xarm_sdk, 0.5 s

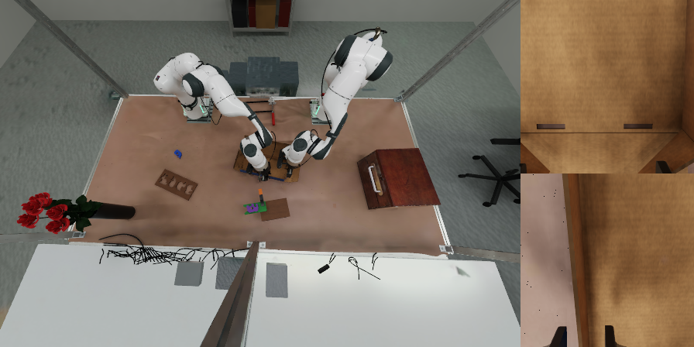R 540 76 51, 7 30 -95, -97 24 1, 31. L 492 215 49, 0 -2 -100, -98 20 -1, 88. Camera 854 35 1063, -31 -2 -95, -2 100 -1
right.set_servo_cartesian([539.8, 75.9, 50.7, 179.7, 17.8, -104.2])
right.set_gripper_position(296)
left.set_servo_cartesian([492.4, 215.4, 49.1, -179.6, -1.0, -101.8])
left.set_gripper_position(845)

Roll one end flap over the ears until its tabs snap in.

right.set_servo_cartesian([540.4, 74.2, 92.4, 180.1, 17.8, -103.8])
right.set_gripper_position(290)
left.set_servo_cartesian([482.9, 213.5, 43.1, -181.8, -3.0, -102.7])
left.set_gripper_position(850)
